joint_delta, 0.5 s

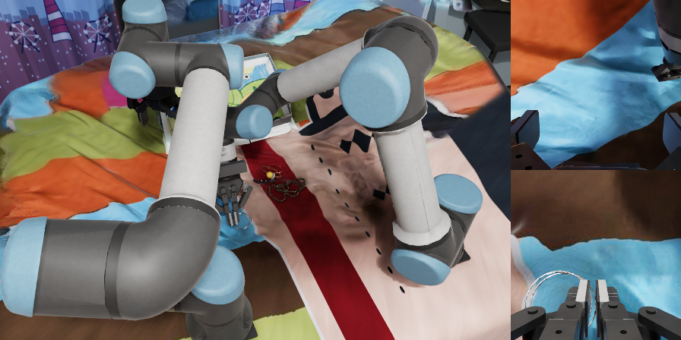R joints -144 -65 107 -104 -68 215, 231 167 56, -58 4 -81, 8 100 -1, 5. L joints -203 -117 115 -89 -89 17, 334 284 325, 1 1 -100, -64 -77 -2, 85. Camera -489 377 1104, 61 -23 -76, -35 -94 0

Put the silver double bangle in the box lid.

R423531370605447437495
